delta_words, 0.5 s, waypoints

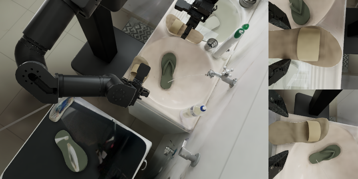R 19 920 278, 8 90 42, 89 12 -44, 94. L 320 970 625, -7 99 8, 48 -3 87, 79. Camera 996, 1 96 26, 100 -1 0

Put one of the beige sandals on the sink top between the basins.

R left 7 down 51 away 14 tipaway 2 tipright 2 open 1 L right 1 down 21 away 2 tipaway 1 tipleft 1 close 14
